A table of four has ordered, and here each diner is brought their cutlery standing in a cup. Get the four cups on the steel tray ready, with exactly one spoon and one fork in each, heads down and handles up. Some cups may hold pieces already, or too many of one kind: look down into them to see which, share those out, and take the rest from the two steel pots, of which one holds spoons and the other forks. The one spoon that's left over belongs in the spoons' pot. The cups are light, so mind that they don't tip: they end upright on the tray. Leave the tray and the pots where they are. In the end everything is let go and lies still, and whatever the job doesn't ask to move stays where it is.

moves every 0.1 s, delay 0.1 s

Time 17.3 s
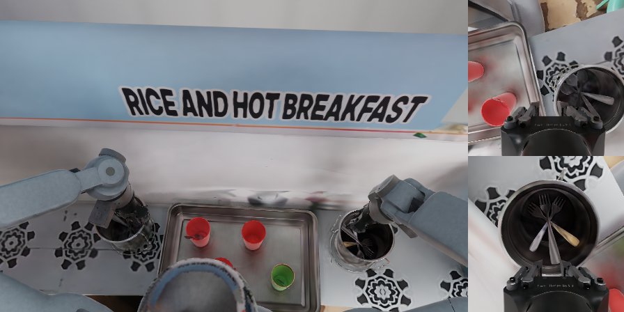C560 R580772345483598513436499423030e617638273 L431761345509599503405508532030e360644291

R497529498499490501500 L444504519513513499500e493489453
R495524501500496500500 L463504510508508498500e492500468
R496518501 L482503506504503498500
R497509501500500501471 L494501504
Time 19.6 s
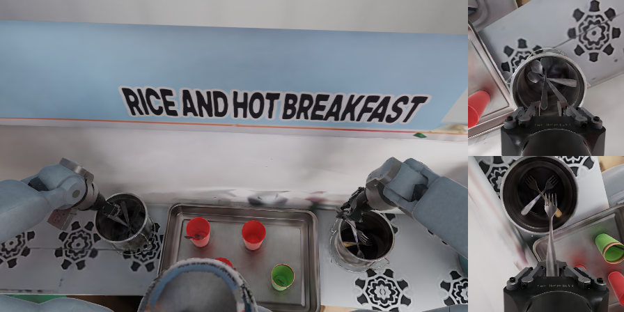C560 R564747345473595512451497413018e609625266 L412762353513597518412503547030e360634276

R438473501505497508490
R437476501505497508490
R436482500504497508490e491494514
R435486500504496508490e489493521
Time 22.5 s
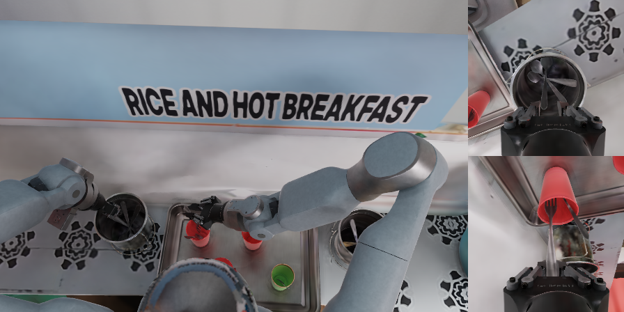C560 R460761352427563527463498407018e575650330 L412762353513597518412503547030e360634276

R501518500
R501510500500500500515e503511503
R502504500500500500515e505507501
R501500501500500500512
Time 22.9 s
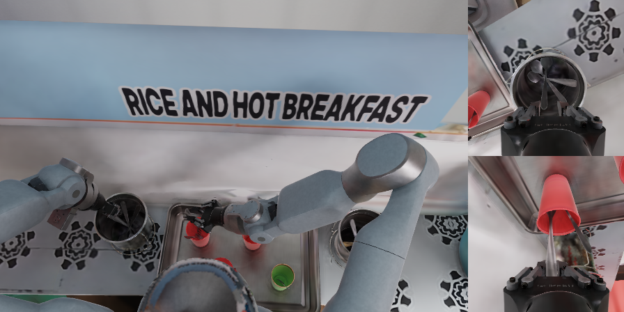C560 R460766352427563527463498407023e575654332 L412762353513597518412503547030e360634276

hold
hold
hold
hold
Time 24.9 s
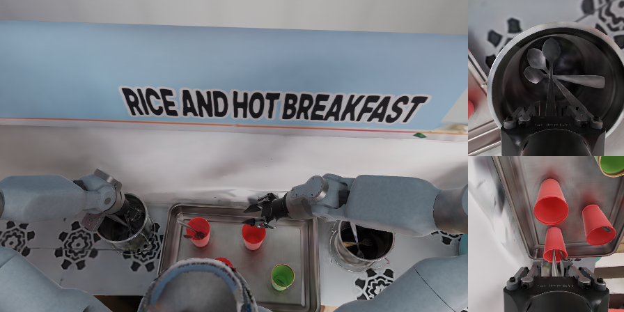C560 R506753344437578508484497401031e603633297 L420792362514597517414503551025e370643308

R572503502500492489500 L499500502500500500480
R571503502500492489500e511494473 L499500501500500500485
R572504501500492489500e509496475 L499500501500500500485
R570503501501492490500 L499500501500500501485
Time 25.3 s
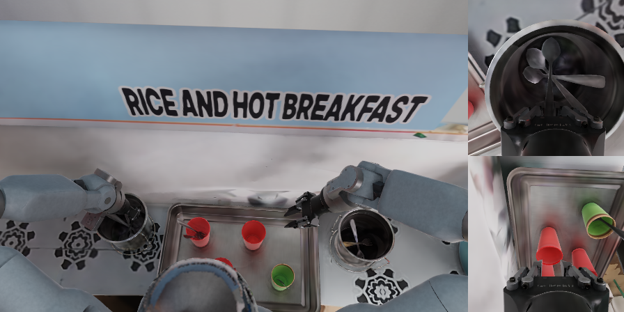C560 R535755342451587499498497400031e607630285 L420792362515597517415504552016e370643309

R571503499502492490500
R571503499502492490500
R571503499501492490500
R571504499502492490500
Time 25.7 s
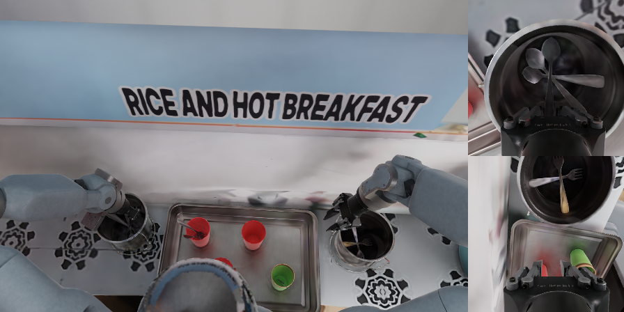C560 R564757339465593494512498401031e609628277 L420792362514597517415503552016e370643309

R562503499502493491500
R554503498502494492500e498494494
R537502499502496495500e497495497
R524501499501498497500
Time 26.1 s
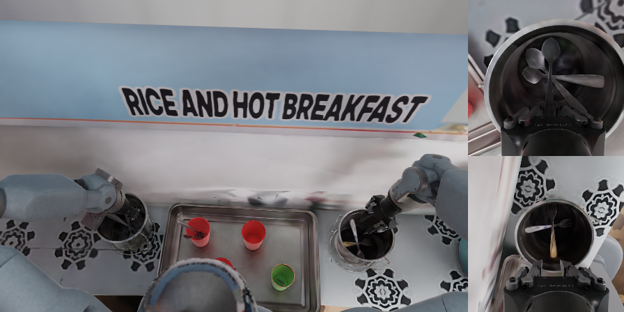C560 R587758338477597493523498403031e609627274 L420792362514598517415503552016e370643309

R510500499
R503500500
hold
hold
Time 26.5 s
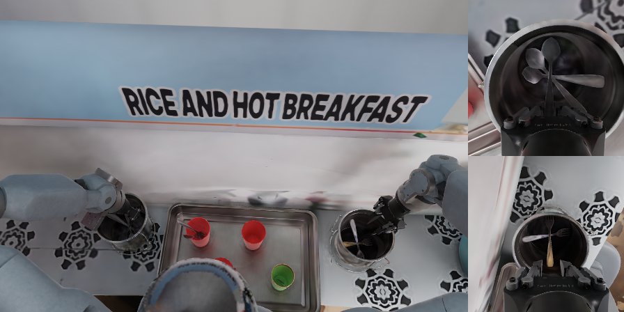C560 R591758337480598493524498403031e608626273 L420792362514598517415503552016e370643308

L500493500
L500486500
L501469500
L502456499
L507443499502501498490
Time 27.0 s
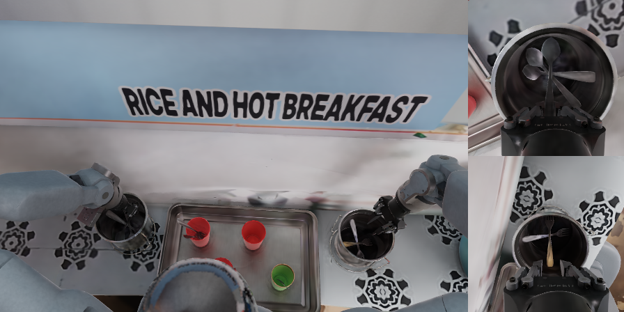C560 R591758337479598493524498403031e608626273 L419784363513598517415502552016e370638303

L510437497503502498490e510458460
L520437495505504496490e515457459
L526440494507505496490
L538451490510507493490
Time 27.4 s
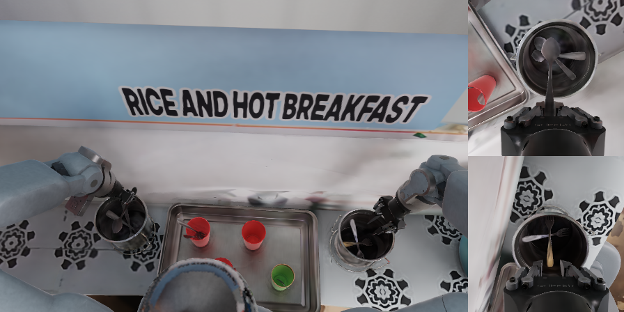C560 R591758337479598493524498403031e608626273 L424761363517596522416503554016e372625289

L547458489513509491490e501488460
L557469485513510489490e496497469
L560475485514511488490
L565482484515513486490
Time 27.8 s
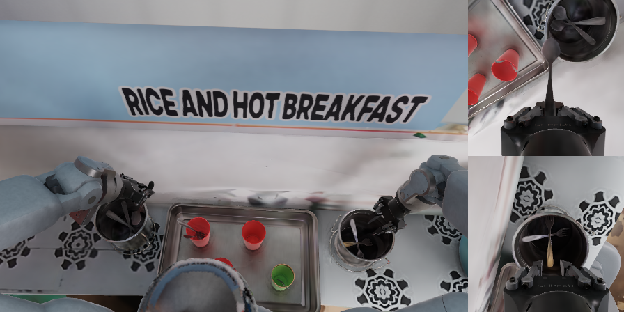C560 R591758337479598493524498403031e608626273 L445741360534586537424502565016e370621274

L566487484515513485490
L567495482513512484490
L567500482512512484490
L567507481511513483490
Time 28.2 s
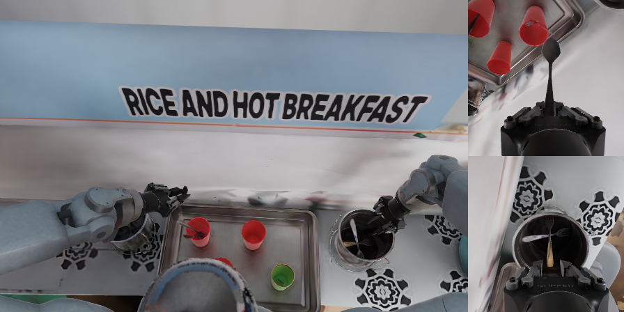C560 R591758337479598493524498403031e608626273 L468735356556569546436501577016e362631274

L566511482511513483490e498544566
L563517483509512483490e512544578
L562519485508511482490
L550521489506509486490
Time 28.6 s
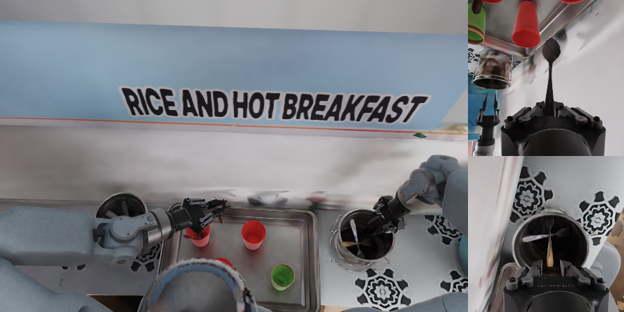C560 R591758337479598493524498403031e608626273 L499737347581540543453501588016e364649303

L540520491505508488490
L526513496504505492490e509544525
L515511498501502496490e498537508
L507504500
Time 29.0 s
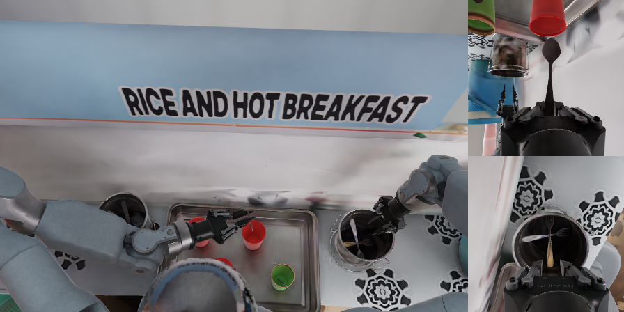C560 R591758337479598493524498403031e608626273 L513743343590525536462502593016e374665323

L502502500
hold
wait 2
L495499496
L489498494500500499490
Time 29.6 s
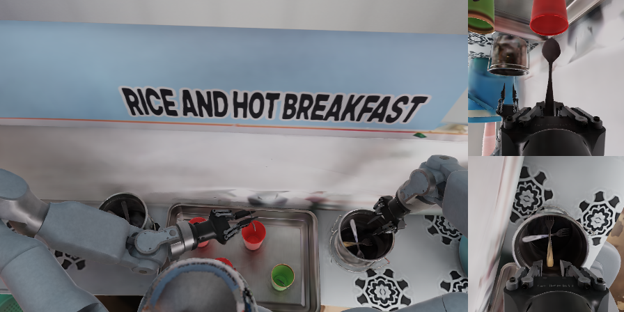C560 R591758337479598493524498403031e608626273 L514743343590524536462502593016e374669323

L489505494e482514483
L492513495e486521487
L496527499
L501537502
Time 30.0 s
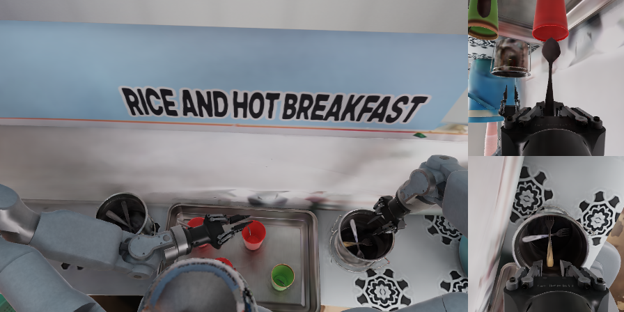C560 R591758337479598493524498403031e608626273 L511746341590523536463502593016e368673318

L503542503
L503542504
L502536504
L502529503
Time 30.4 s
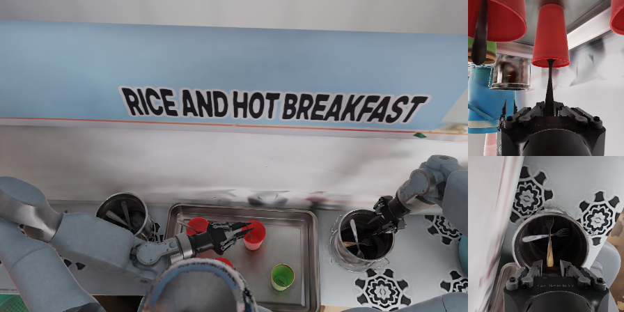C560 R591758337479598493524498403031e608626273 L512761341590523536463503593016e374683325

L502520503
L501516502
L500508501500500499516
L500503500500500499516
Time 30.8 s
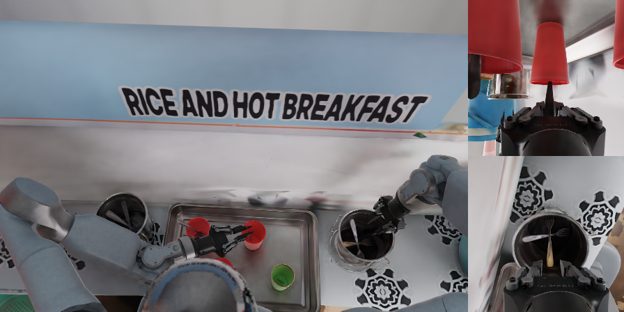C560 R591758337479598493524498403031e608626273 L512771342590523536462502593016e378690328

L500500500500500499514
L500500500500500500505
hold
hold
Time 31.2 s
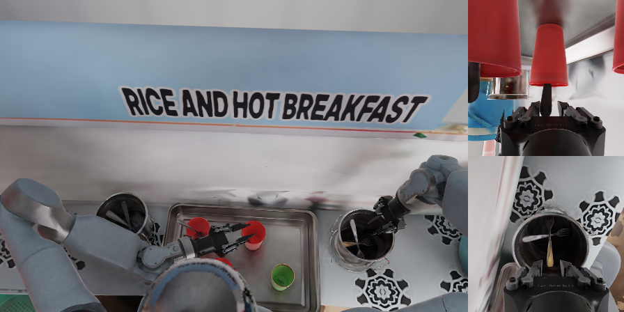C560 R591758337479598493524498403031e608626273 L512771342590522536462503593030e379691328

hold
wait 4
R497505499 L496495497
R495511498 L491489495
R488526495 L478479492
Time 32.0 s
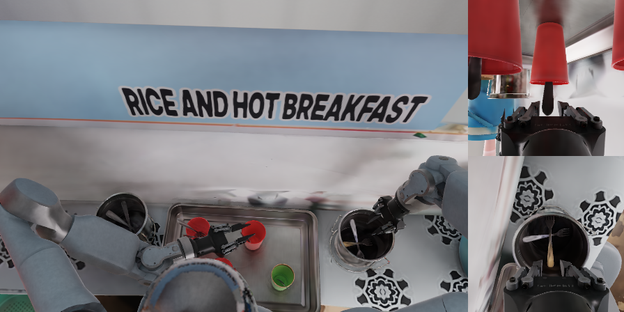C560 R591759337479598494524499403031e609627274 L511770342590522536462502593031e376689326

R482537493 L469470489499498501500
R477547489 L457472493498494502500
R477551490499499500500 L453476496497491503500
R482544491e498520532 L442486506496486505500
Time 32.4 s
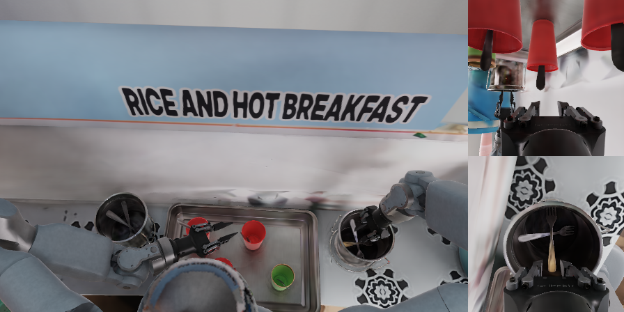C560 R584775336480598494524499403031e610633282 L496760340588526541457502590031e362680309

R488534493e496515527 L438489510495484505500e457501386
R494523497 L435493513494482506500e469542335
R497517498 L435491515494481506500
R499508500500500500470 L434490517492478507500e519544373
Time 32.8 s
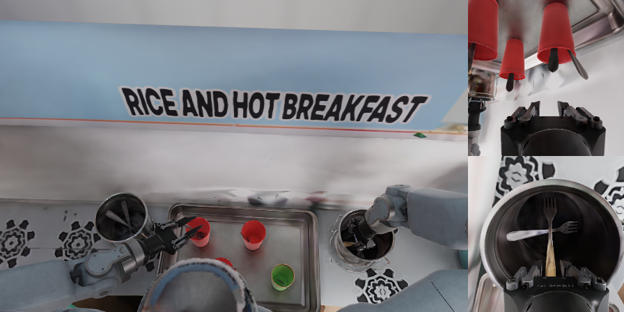C560 R580787334480598493524498403031e610639291 L471759346573539556438503579031e346683264

R500503501500500500470 L433490518490476509500
R500500502500500500481e494497506 L445494511485477510500
R500500501500500500487e493496506 L450496508482476511500
R501500500500500500487 L460495507479477511500
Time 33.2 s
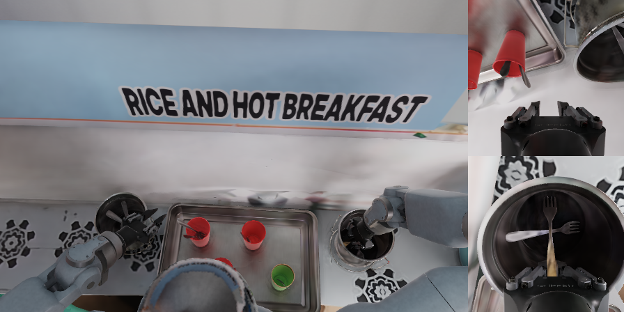C560 R579788334480598493525498403015e610640293 L443759353543561567414506551031e350693235

R501501499500500500487 L466497506476477510500e477473586
L463500506471475509500e480448604
L456503505466471509500e491435609
L452503505461468506500e502435601
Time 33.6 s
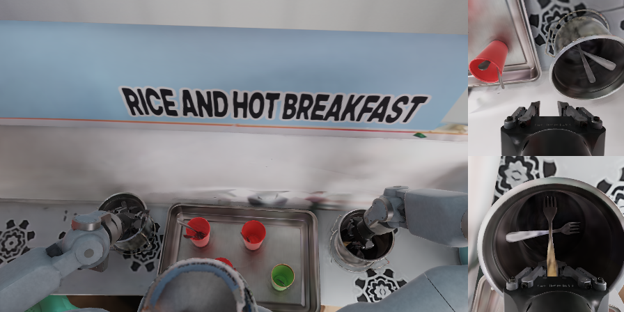C560 R579789334480598493525498403015e609639294 L431760356519582554403507523031e346687257

Re494496505 L450501506459465504500e512436591
Re494496506 L452497508463467502500e515445570
L458494510469470499500e516456552
L470495512481480498500e512473529
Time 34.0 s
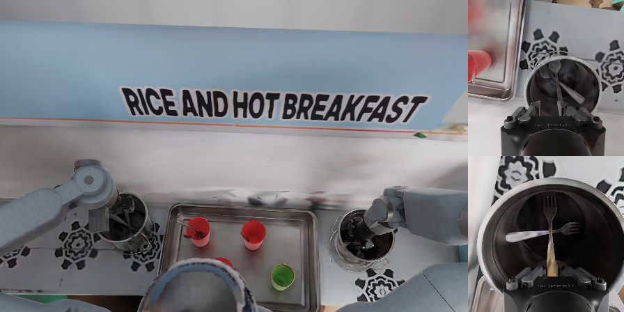C560 R579789334480598493525498403015e608638295 L417763355503599515401505485031e349670283

L479499511491489499500
L492501503496495500500
L496500502
hold
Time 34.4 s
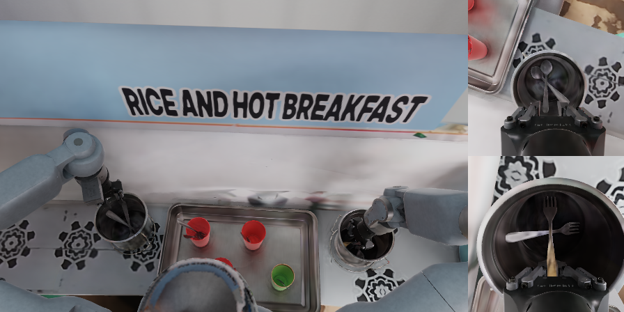C560 R579789334480598493525498403015e608638295 L411762358502600503405503470031e352663290

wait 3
R500493500
R500486500
R500469501
R499456501
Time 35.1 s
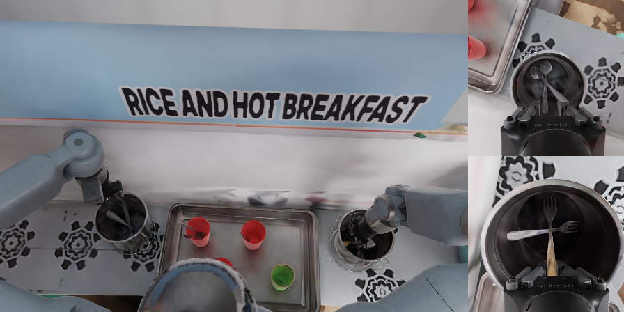C560 R580785334479598493524498403015e607635292 L410762358502600502405502470031e352663290

R496443504500500501490
R493436503499501502490
R486440506499503503490
R479447506497504505490e484476481
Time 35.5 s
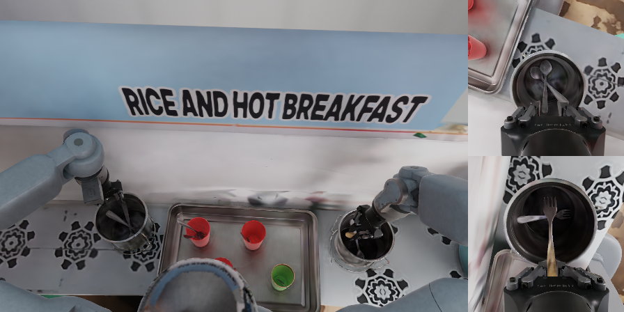C560 R577762334476597491522496403015e603623282 L410762358502600502405502470031e352663290

R470458506495505508490e487485493
R466465510495507509490
R455477511494509512490
R447485512493510515490
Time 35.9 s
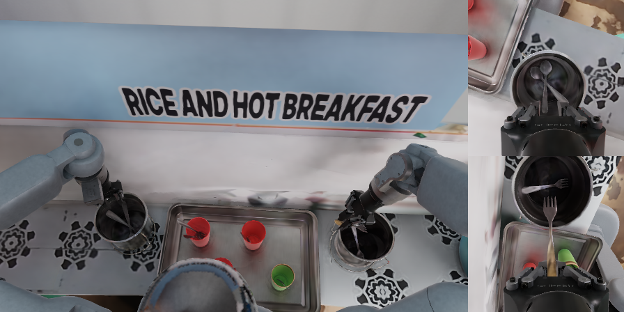C560 R563746337462592487513491401015e599618279 L410762358502600502405502470031e352663290

R442495510493510517490
R440500510493510518490
R438501510495509519490
R439502510496509519490
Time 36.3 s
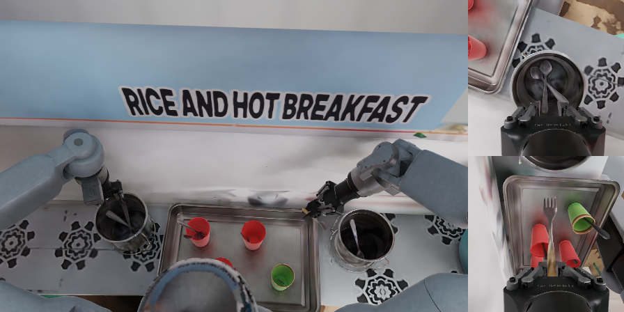C560 R540744343438578488501485401015e601625287 L410762358502600502405502470031e352663290

R439501508497509520490
R440501506498508520490
R449500504499506516490
R457500503500505513490
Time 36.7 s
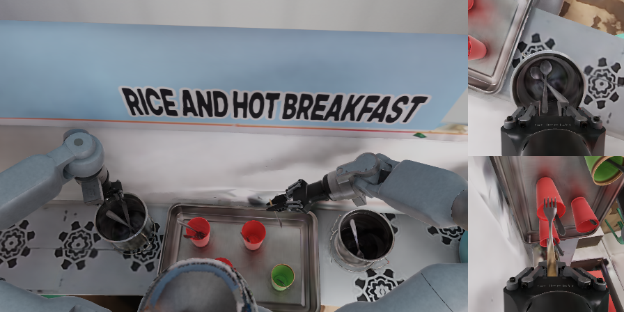C560 R516744349418558496492482402015e606635295 L410762358502600502405502470031e352663290

R470500502501504509490
R481501499500502506490
R491499500
R497499500e504505499
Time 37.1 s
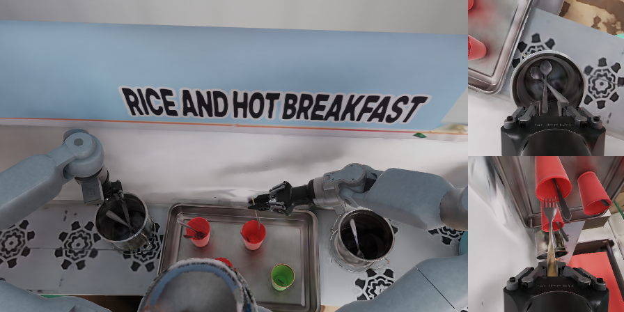C560 R506745350412548501489482402015e606641300 L410762358502600502405502470031e352663290

R499498500e504503498
hold
hold
hold
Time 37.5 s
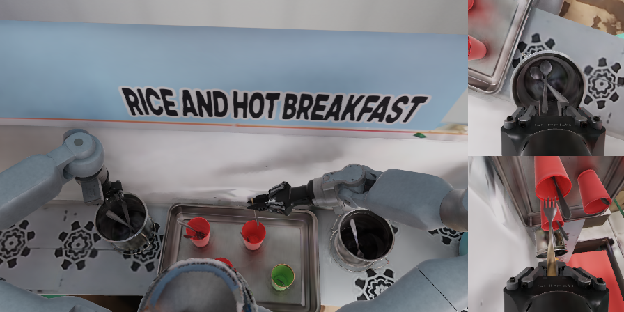C560 R506744350412547501489482402015e607643300 L410762358502600502405502470031e352663290

R499504499500500501490
R499510497499501503490
R500524497
R501536499e505531514
R500542499e505536515
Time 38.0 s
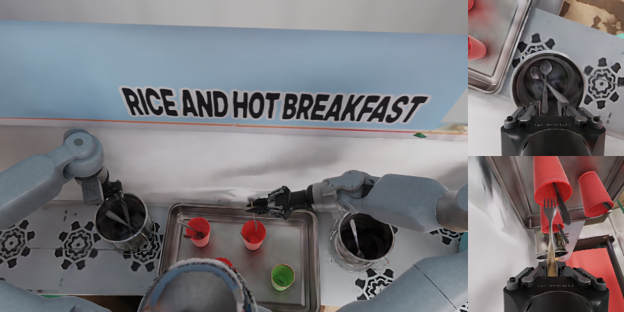C560 R505751349411545501489481402015e608648303 L410762358502600502405502470031e352663290

R500541501
R500534501
R500528501e503527507
R500521501e507525501
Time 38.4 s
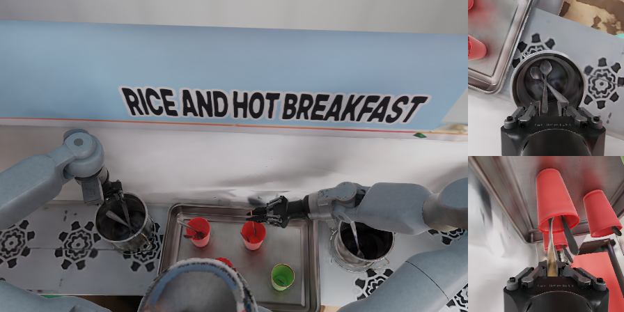C560 R505766349411545501489481402015e608659308 L410762358502600502405502470031e352663290

R500516502
R500509501500500501518
R500503501501500501518
R500500500500500500515
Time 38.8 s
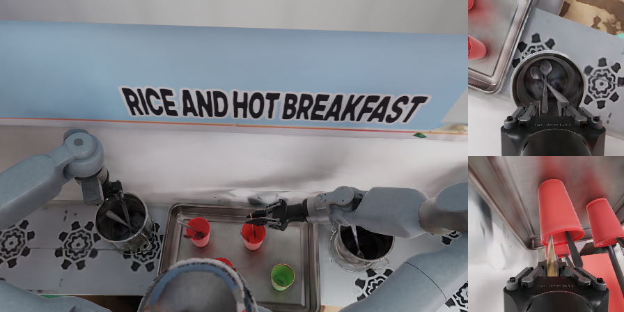C560 R505771349411545501489481403016e609665309 L410762358502600502405502470031e352663290

hold
hold
hold
hold
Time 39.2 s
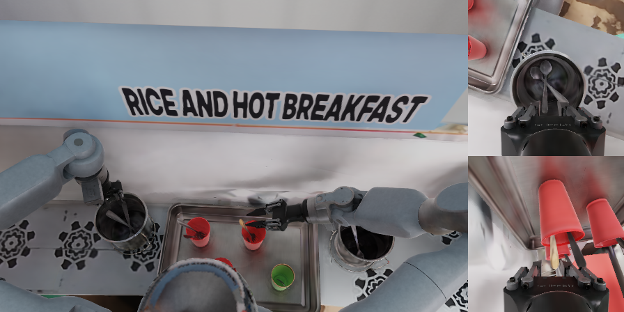C560 R505771349411545501489481402031e610665309 L410762358502600502405502470031e352663290

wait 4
R504494500 L500505502502500500500
R508488501 L500511503503500501500
R519478501500502499500 L500524506506501502500
R528470500500503498500e526487459 L499533510510502503500
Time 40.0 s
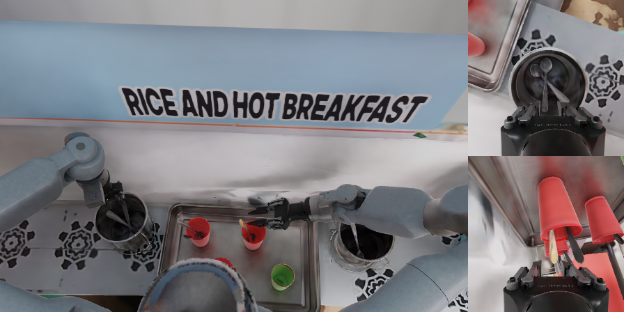C560 R508767349411545501489481403031e612663305 L410766360501600507405503470031e352664290

R537471500499508495500e531486445 L500543508510502503500
R541475501498512492500 L501549509509502503500e504504514
R546486498497517487500 L500543506505501502500e507501518
R551494497496522484500 L499533504
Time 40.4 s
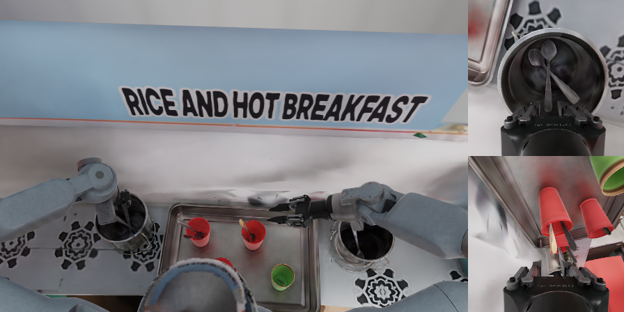C560 R524758348417555511474479406031e621657283 L410783365497598521404504472031e353667293

R553496494494523483500 L497522505
R553496495493523482500 L497516504
R554496497492523482500 L498508503501500501470
R555497496491523482500e487460480 L499502502501500501470
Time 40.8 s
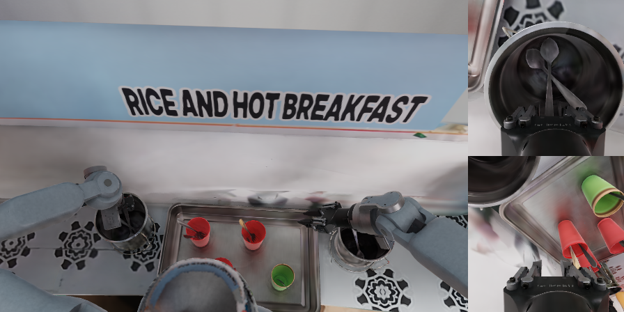C560 R546758346441576527439480424031e626654258 L409791367497597522404503472026e355668298

R559499495489522481500 L501500501500500500480
R559500493488521482500 L501500500500501500488
R559500495487521483500e472450517 L500500500500501500488
R559500496486520483500e464446530 L501500500500500500488
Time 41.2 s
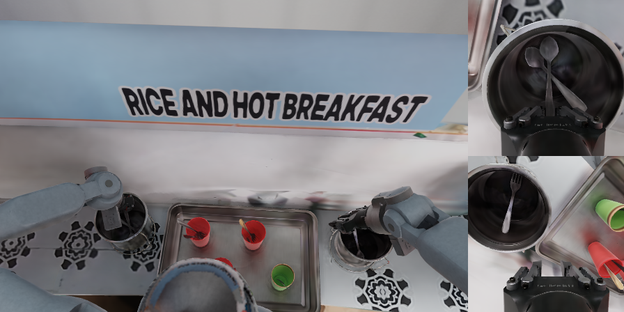C560 R568758342471592526414486452031e619640255 L409792367496597523404503472013e355668298

R554501498488516484500
R544502498490513488500
R530501499493508493500e471474528
R520500501495505495500e468472527
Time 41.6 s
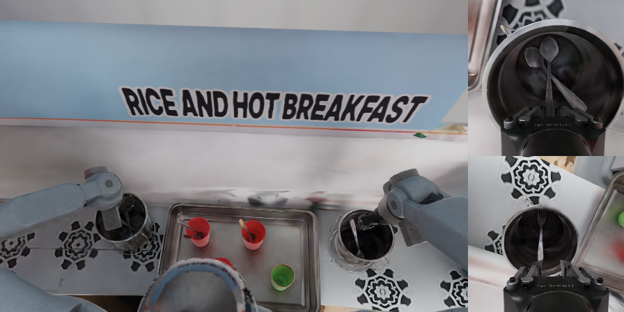C560 R586758341491599514404495474031e609625265 L409792367496597523404503472013e355668298

R513501498497503496500
R506502499
R503502499
R502501500
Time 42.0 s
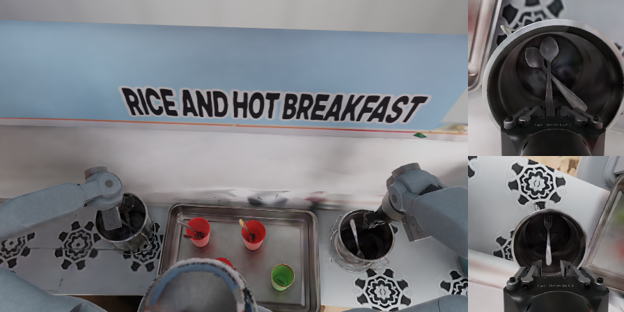C560 R590758340495599510403498477031e603619271 L409792367496597523404503472013e355668298

R502501500
R502501500
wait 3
L500493500
L500486500
L500467501
L499453502
L502439503502502500490
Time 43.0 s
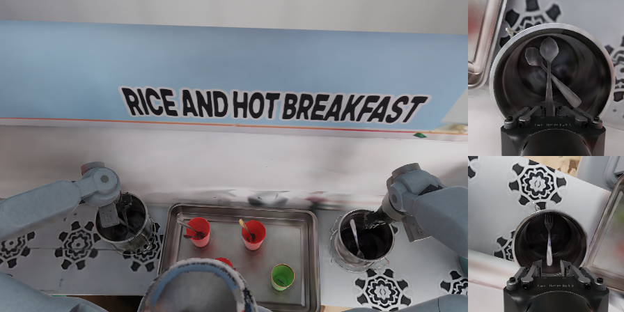C560 R590758340496599510403498477031e603619271 L409783366496598521404502472013e353667294

L503433502502503500490
L509431500504506500490
L511432499505509501490
L518440493506514501490
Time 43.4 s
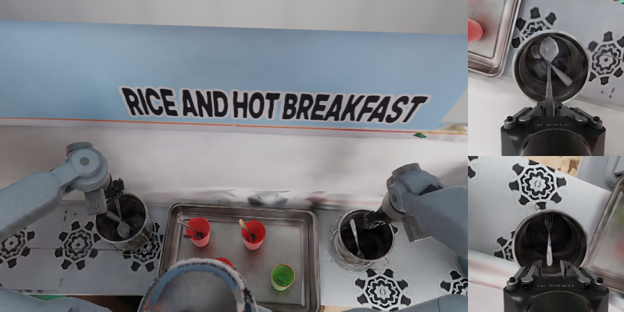C560 R590758340496599510403498477031e603619271 L411757365498597523403503478013e350666285

L522447492508517501490
L529461485509521501490
L533469484511525500490
L539482479512529499490
